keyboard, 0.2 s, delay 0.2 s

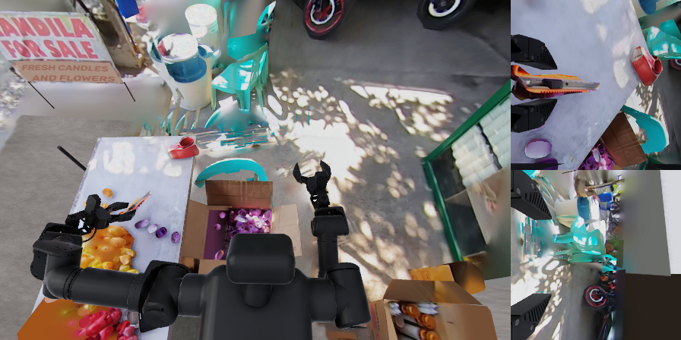R 246 1025 626, -13 24 96, 99 1 13, 108. L -581 1126 428, 42 72 55, 79 0 -61, 48. Camera 1198, 0 87 49, 100 0 0

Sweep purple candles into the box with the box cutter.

L> d3 f20 s1 x45
